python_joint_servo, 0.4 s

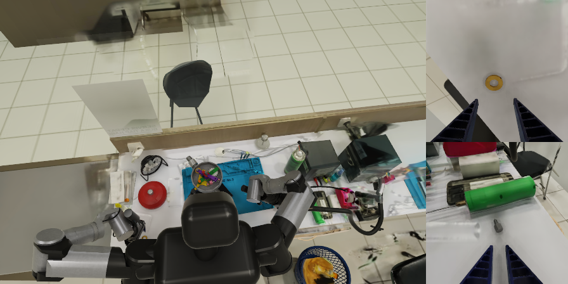R joints -71 -58 108 -97 -62 97 86, 226 -477 32, -23 -83 -50, -97 26 1, 18. L joints -63 106 -98 -140 65 47 -33, 159 330 57, 0 0 -100, 90 -44 0, 48. Camera -83 -35 1323, 50 -3 -86, -11 -99 -2
right.servo_j([-1.244, -1.015, 1.879, -1.692, -1.079, 1.694, 1.502])
right.gripper.move(0.018)
left.servo_j([-1.096, 1.855, -1.714, -2.449, 1.136, 0.813, -0.572])
left.gripper.move(0.048)

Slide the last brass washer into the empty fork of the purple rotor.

left.servo_j([-1.045, 1.773, -1.753, -2.392, 1.022, 0.769, -0.646])
